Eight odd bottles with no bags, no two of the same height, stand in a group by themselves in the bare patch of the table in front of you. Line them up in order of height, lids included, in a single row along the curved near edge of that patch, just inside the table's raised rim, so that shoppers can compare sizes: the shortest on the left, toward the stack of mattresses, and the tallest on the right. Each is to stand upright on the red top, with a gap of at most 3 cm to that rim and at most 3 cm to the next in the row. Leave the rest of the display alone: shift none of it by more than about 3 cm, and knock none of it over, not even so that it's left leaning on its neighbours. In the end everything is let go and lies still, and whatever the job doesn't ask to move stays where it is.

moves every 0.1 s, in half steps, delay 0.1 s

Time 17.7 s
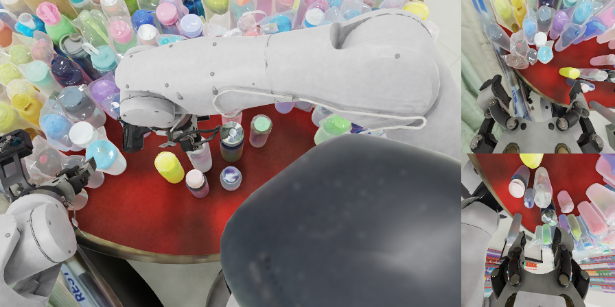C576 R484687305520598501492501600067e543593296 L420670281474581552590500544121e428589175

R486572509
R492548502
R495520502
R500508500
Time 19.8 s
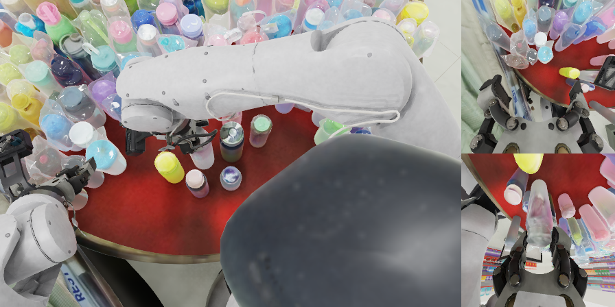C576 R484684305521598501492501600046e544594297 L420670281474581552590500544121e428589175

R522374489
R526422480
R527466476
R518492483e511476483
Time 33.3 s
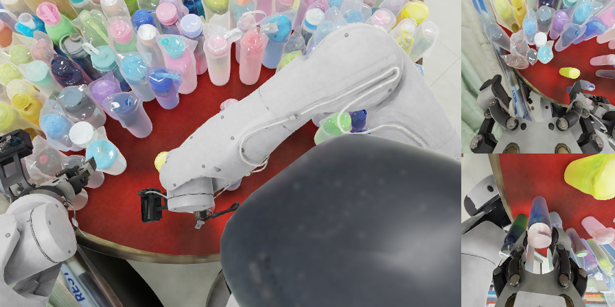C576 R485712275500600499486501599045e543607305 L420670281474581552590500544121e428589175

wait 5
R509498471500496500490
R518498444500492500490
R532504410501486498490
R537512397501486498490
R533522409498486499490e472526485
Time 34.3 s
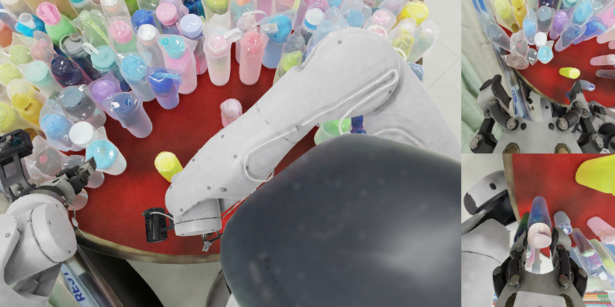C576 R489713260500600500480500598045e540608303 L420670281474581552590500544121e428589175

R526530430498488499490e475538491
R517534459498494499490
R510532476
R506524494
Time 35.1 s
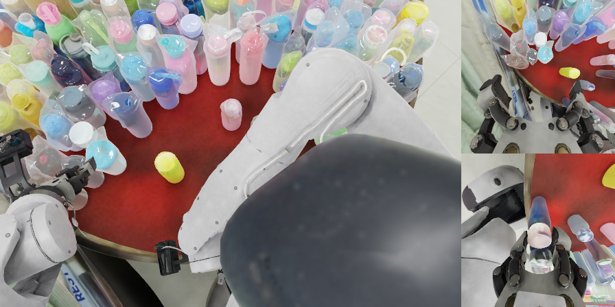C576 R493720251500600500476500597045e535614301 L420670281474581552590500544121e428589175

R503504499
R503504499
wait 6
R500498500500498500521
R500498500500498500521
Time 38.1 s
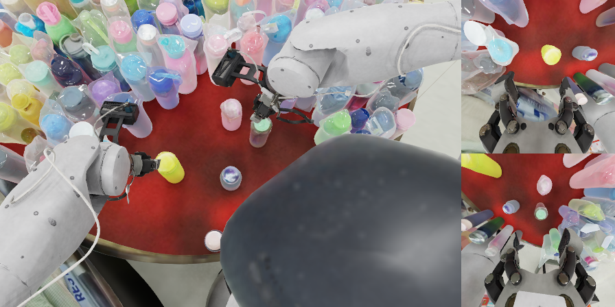C576 R521685330481597512551499586085e609607318 L453698295503597523599500487084e436591217

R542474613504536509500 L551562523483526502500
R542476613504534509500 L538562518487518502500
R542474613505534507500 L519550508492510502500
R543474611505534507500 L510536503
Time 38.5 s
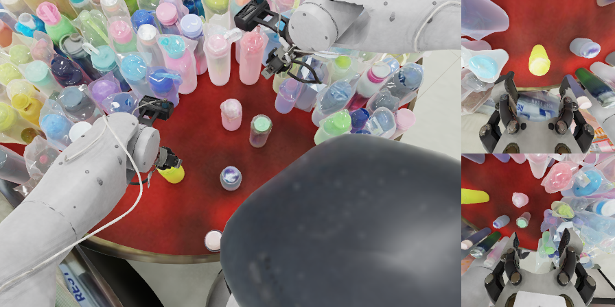C576 R529681353479596520570500572085e616611317 L461710298504599513596499473084e441597230

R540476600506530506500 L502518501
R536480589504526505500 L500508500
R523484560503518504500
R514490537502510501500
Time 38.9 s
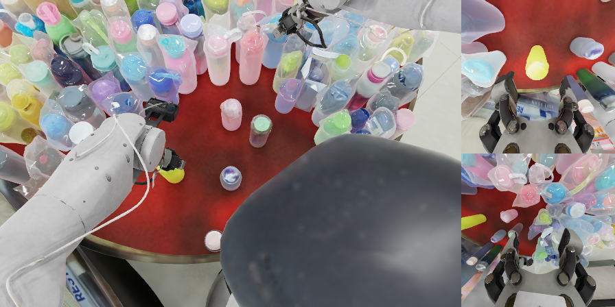C576 R536676370480594527581500558085e617611317 L461712298504599513596499472084e442599232

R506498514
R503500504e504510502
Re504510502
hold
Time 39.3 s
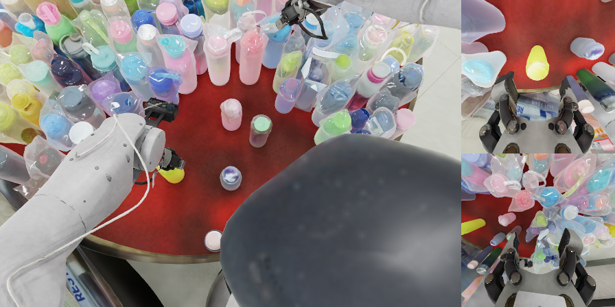C576 R536676372481594528582500558085e617612317 L461712298504599513596499472084e442599232

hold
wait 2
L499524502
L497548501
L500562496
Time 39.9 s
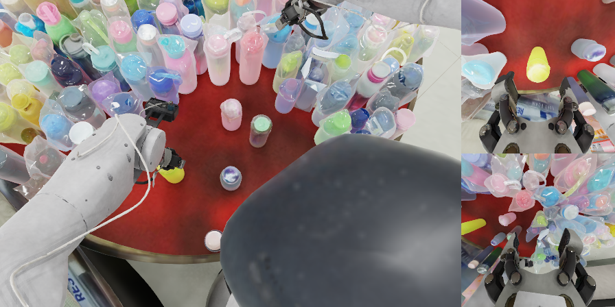C576 R536676372481594528582500557085e617612317 L461717299504599513596500472084e442602233

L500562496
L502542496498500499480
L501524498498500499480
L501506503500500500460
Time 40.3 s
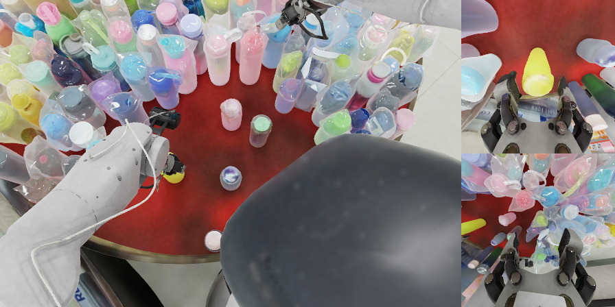C576 R536676372481594528582500557085e617612317 L461725299504599513596499472066e442607236

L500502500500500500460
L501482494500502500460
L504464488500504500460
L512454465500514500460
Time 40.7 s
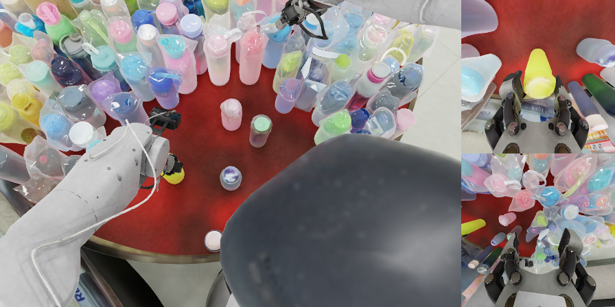C576 R536676372481594528582500557085e617612317 L461723297504599512596500471058e441605234

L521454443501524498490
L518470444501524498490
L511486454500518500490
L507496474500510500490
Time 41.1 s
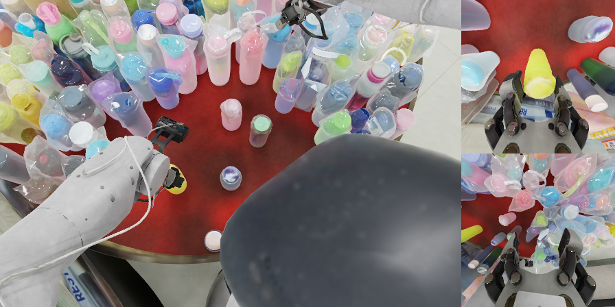C576 R536676372481594528582500557085e617612317 L464717287506599512590499457058e440598229

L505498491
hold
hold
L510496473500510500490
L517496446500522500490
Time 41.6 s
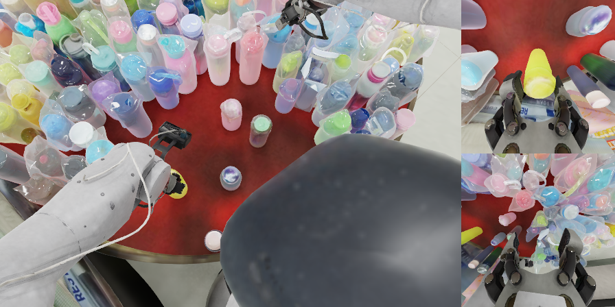C576 R536676372481594528582500557085e617612317 L465717285507599512588500453058e439596227

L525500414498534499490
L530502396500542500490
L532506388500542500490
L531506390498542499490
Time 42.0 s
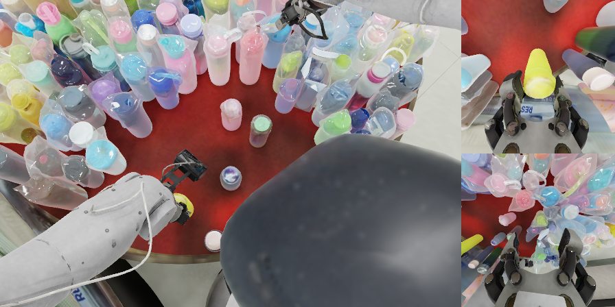C576 R536676372481594528582500557085e617612317 L471717266510599510572500430058e438592222

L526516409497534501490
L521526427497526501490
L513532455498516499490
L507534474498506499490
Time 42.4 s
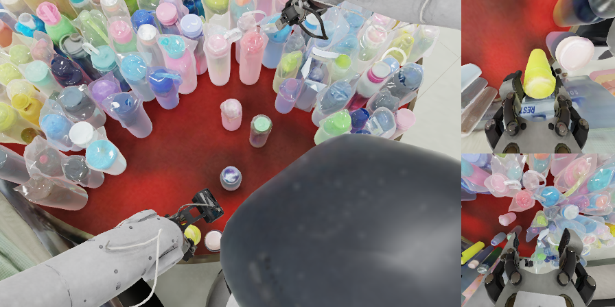C576 R536676372481594528582500557085e617612317 L475722252511599508556500417058e437591220

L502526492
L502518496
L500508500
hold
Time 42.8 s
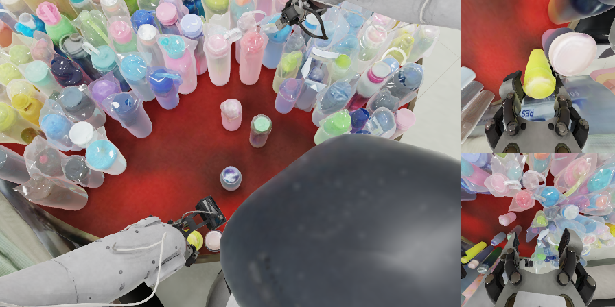C576 R536676372481594528582500557085e617612317 L475725251511599507556499417058e437594222

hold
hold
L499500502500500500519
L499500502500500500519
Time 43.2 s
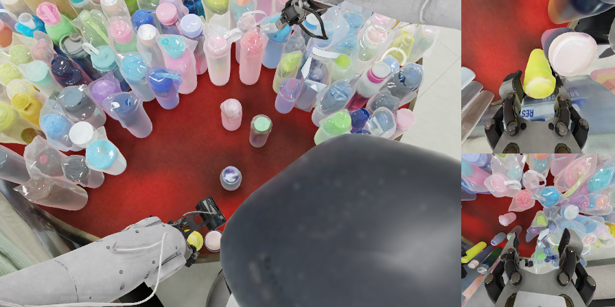C576 R536676372481594528582500557085e617612317 L475725251511599507556500417059e437593222

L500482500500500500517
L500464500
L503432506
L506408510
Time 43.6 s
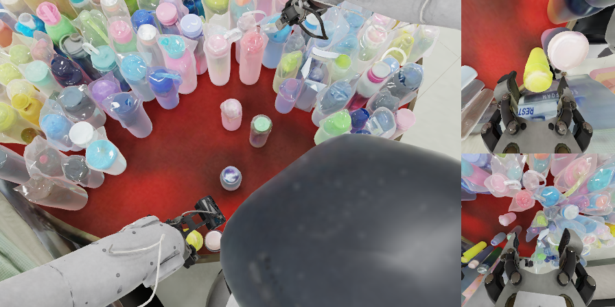C576 R536676372481594528582500557085e617612317 L475719251512599506556498417076e438589218

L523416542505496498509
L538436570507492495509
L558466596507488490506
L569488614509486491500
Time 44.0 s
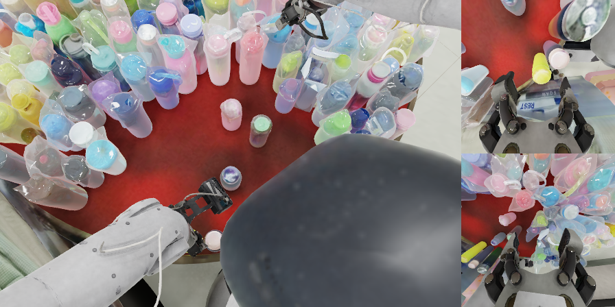C576 R536676372481594528582500557085e617612317 L482705263515598511561499421085e441584217

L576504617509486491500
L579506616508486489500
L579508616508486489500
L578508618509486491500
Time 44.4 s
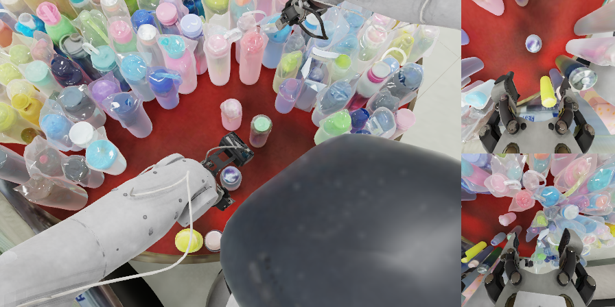C576 R536676372481594528582500557085e617612317 L497706287520596519570500428085e448591231

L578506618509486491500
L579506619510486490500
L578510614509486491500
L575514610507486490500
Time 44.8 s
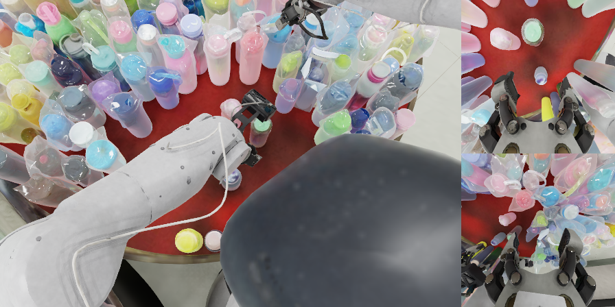C576 R536676372481594528582500557085e617612317 L512708312523593529577501436085e458601244

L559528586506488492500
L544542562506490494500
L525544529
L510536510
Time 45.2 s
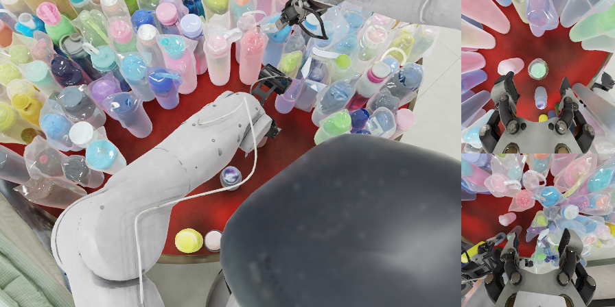C576 R536676372481594528582500557085e617612317 L522714325525591534581500441085e466611251

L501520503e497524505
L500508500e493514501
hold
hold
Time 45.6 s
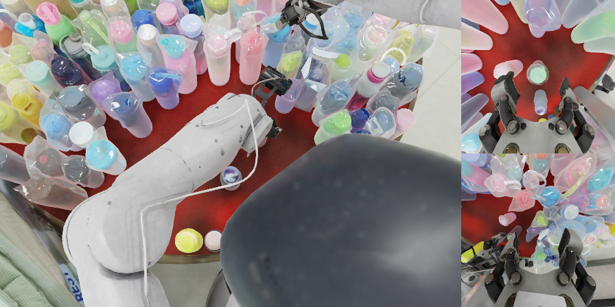C576 R536676372481594528582500557085e617612317 L522717326525591534581500441085e466615252

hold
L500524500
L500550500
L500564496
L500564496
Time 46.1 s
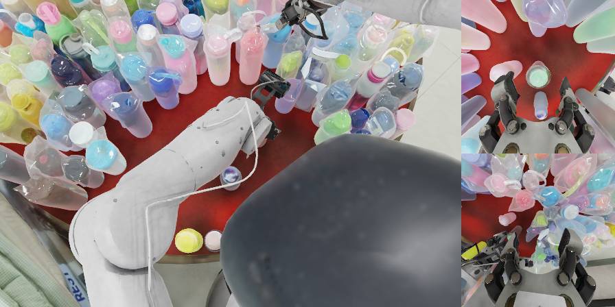C576 R536676372481594528582500557085e617612317 L522724326525591534581500441085e467619253

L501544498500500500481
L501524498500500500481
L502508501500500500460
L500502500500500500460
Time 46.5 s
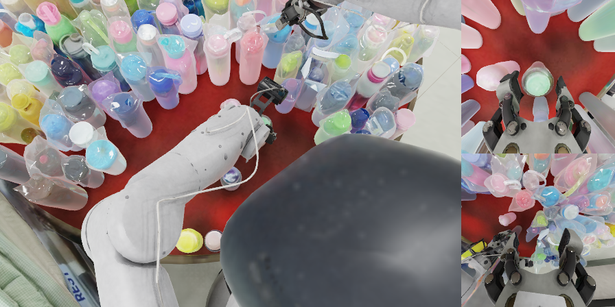C576 R536676372481594528582500557085e617612317 L522730326525591534581500441059e468623254

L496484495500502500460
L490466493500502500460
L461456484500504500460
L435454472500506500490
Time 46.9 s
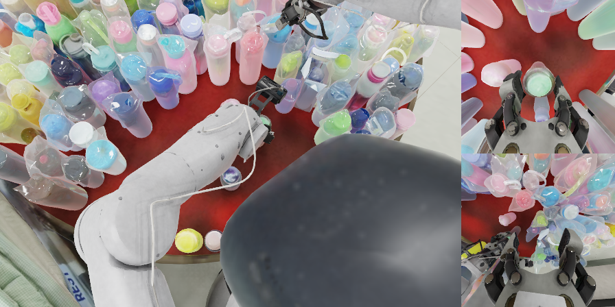C576 R536676372481594528582500557085e617612317 L519725324526591533580499440059e465619252

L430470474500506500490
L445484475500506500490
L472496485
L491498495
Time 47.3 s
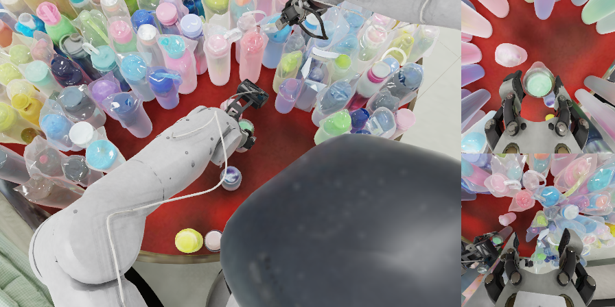C576 R536676372481594528582500557085e617612317 L507721319527591532578499437059e457613248

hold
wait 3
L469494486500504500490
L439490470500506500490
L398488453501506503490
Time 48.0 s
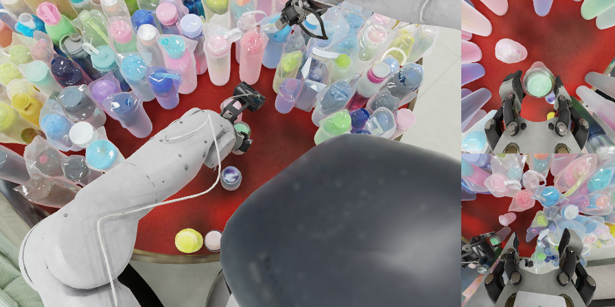C576 R536676372481594528582500557085e617612317 L502720316528591532576499435059e452610244

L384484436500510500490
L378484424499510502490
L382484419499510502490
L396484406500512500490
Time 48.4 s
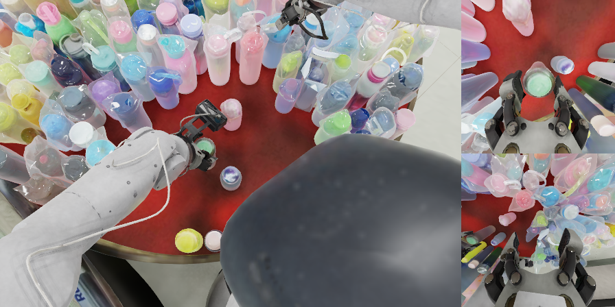C576 R536676372481594528582500557085e617612317 L480717302530591529569500428059e440603231

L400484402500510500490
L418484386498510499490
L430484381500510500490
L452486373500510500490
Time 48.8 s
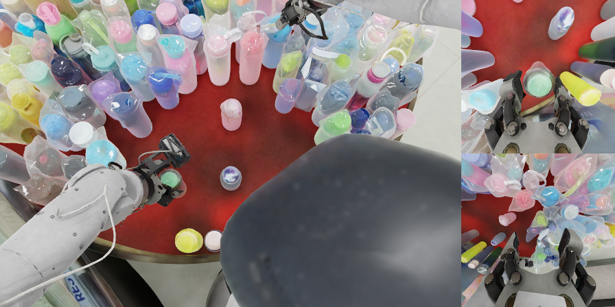C576 R536676372481594528582500557085e617612317 L462714280533591526562500422059e430597212

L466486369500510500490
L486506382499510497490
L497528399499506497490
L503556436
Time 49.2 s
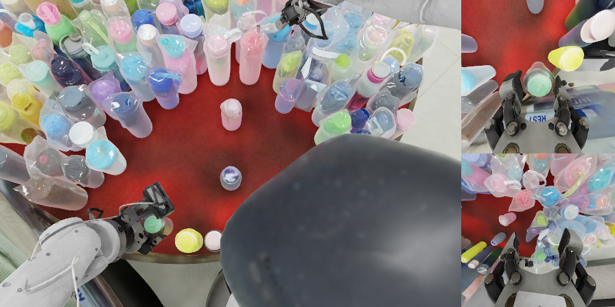C576 R536676372481594528582500557085e617612317 L458715256534591524556500417059e424596196

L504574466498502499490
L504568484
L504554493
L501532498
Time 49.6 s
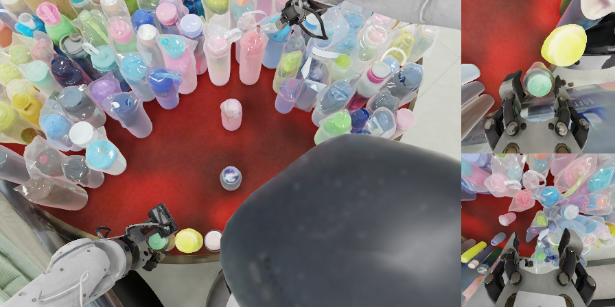C576 R536676372481594528582500557085e617612317 L458728252535591523556500417059e422602197

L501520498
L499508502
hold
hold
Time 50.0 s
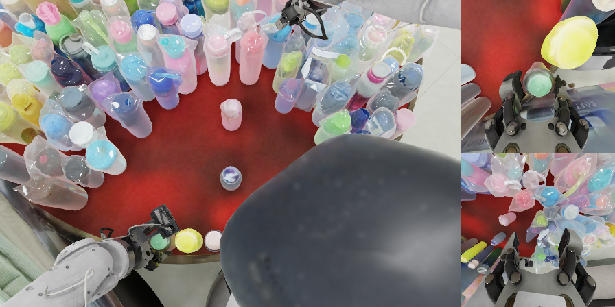C576 R536676372481594528582500557085e617612317 L458730251535591523556499417059e421604199

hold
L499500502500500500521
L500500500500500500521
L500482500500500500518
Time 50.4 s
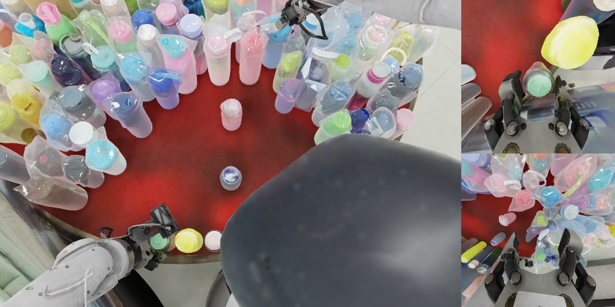C576 R536676372481594528582500557085e617612317 L458730252535591523556499417075e422603198

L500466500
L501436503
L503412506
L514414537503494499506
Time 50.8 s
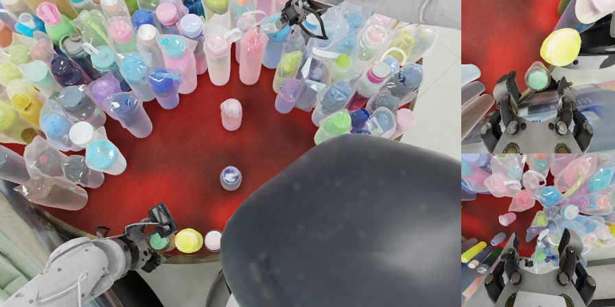C576 R536676372481594528582500557085e617612317 L459718252536591522555498417078e424598196

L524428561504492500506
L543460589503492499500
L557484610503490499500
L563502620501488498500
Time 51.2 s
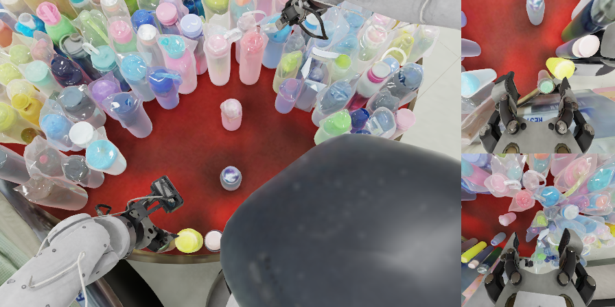C576 R536676372481594528582500557085e617612317 L467709269534590527562500422083e428592202

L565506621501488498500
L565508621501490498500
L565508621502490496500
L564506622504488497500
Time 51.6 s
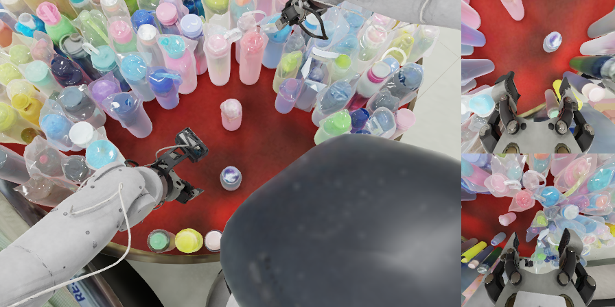C576 R536676372481594528582500557085e617612317 L479710294533589531569499428083e436597223

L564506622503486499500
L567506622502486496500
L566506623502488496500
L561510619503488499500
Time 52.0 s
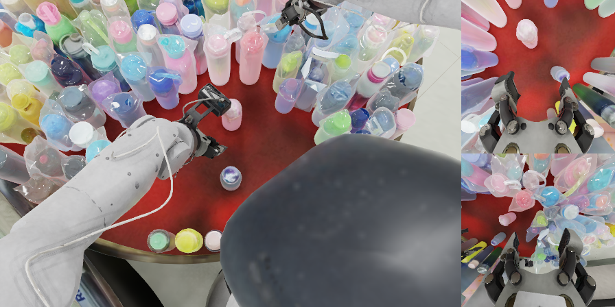C576 R536676372481594528582500557085e617612317 L492711319531588536576500435083e447606239

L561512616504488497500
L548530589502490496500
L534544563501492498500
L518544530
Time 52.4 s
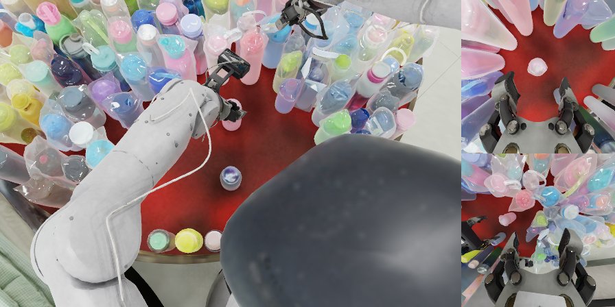C576 R536676372481594528582500557085e617612317 L502715339530587540580500440083e458617249

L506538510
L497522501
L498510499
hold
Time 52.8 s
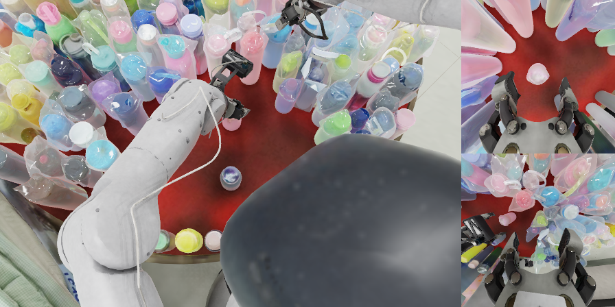C576 R536676372481594528582500557085e617612317 L503720340530587540581500441083e462623252

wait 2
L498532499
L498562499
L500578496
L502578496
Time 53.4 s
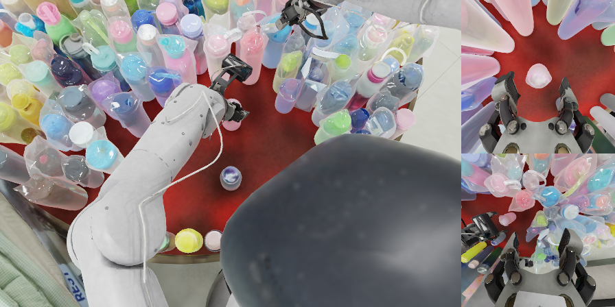C576 R536676372481594528582500557085e617612317 L502729340530587540581500441083e463628252

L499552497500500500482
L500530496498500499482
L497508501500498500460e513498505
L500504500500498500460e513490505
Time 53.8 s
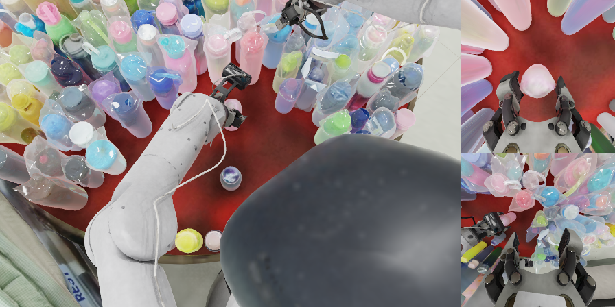C576 R536676372481594528582500557085e617612317 L503736340530586540581499441059e466634253

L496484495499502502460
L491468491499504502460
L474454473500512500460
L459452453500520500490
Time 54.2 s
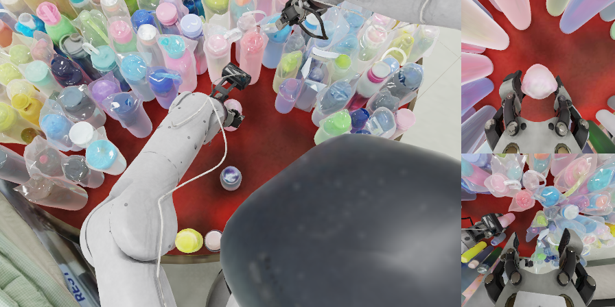C576 R536676372481594528582500557085e617612317 L501731337532587538578499437059e464628252

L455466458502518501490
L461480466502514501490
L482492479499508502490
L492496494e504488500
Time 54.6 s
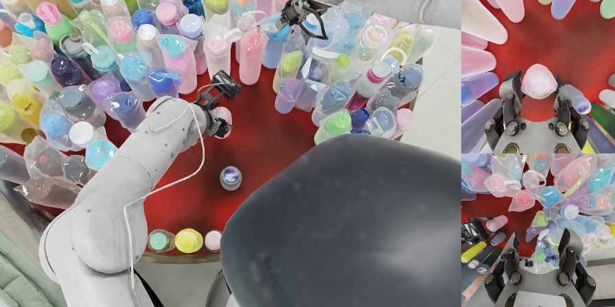C576 R536676372481594528582500557085e617612317 L494727330535587535571500430059e457620249

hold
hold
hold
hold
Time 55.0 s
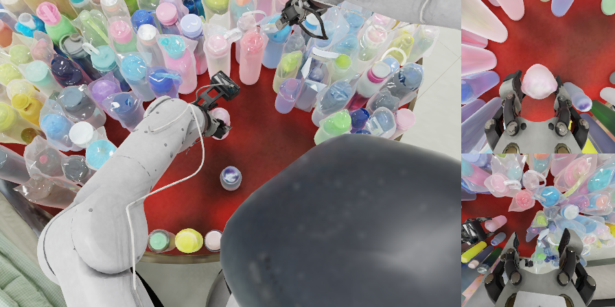C576 R536676372481594528582500557085e617612317 L494727330535587535571500429059e456618249

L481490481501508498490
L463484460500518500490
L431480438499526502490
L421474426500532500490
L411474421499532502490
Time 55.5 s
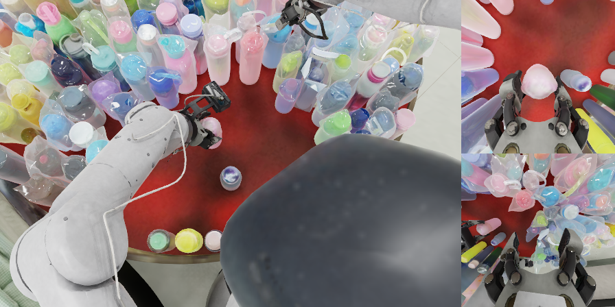C576 R536676372481594528582500557085e617612317 L484723318542587527556499417059e450613244

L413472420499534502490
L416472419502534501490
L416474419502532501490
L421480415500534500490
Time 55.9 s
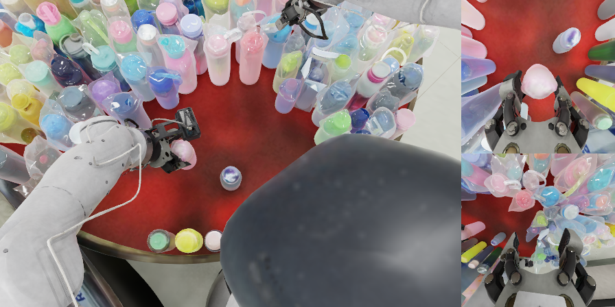C576 R536676372481594528582500557085e617612317 L468717301547587516532500405059e440607234

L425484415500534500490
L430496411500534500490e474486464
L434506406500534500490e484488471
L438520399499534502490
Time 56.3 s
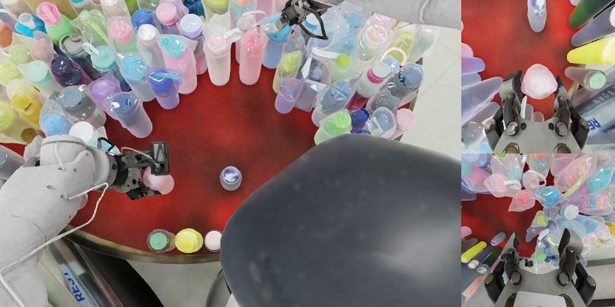C576 R536676372481594528582500557085e617612317 L454716283550587503505500400059e434605226

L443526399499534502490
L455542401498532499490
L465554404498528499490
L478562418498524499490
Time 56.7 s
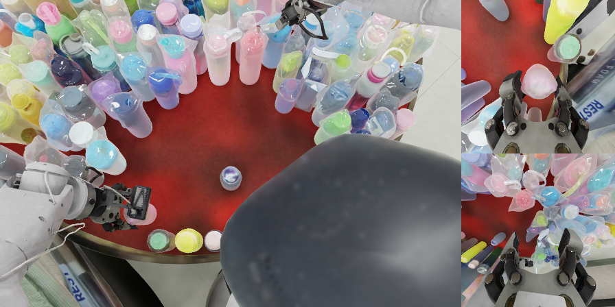C576 R536676372481594528582500557085e617612317 L444724263549587491481500402059e430607222

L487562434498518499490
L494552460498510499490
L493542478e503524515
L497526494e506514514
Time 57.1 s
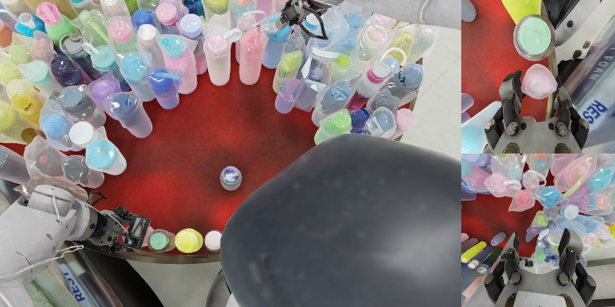C576 R536676372481594528582500557085e617612317 L443734254548587487473500404059e428612222

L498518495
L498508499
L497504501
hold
